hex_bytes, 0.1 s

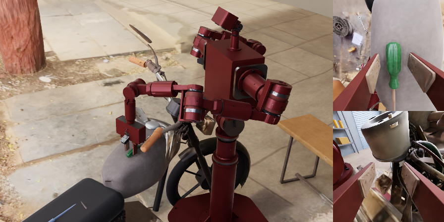R 189 1052 1978, -48 24 -84, -87 0 50, 40. L -158 1018 1556, -2 100 1, -75 -2 66, 42. Camera 1980, 0 47 88, 100 0 0

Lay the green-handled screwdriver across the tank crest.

80080080080080080077B80080180C800800800752
